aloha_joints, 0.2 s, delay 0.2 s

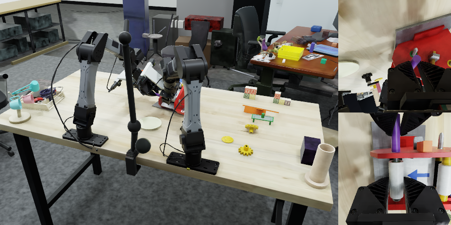R joints 36 97 60 -15 10 -52, 376 -11 71, 59 22 -78, 81 -16 56, 26. L joints -8 107 77 -42 36 -86, 392 84 78, 17 -61 -77, 92 -18 34, 14. Camera -879 -484 740, 81 31 -49, 36 -93 0
[-0.144, 1.864, 1.337, -0.726, 0.625, -1.500, 0.15, 0.637, 1.689, 1.047, -0.269, 0.178, -0.905, 0.28]

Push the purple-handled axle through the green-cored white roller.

[-0.160, 1.867, 1.335, -0.724, 0.627, -1.508, 0.39, 0.635, 1.687, 1.046, -0.267, 0.178, -0.907, 0.54]
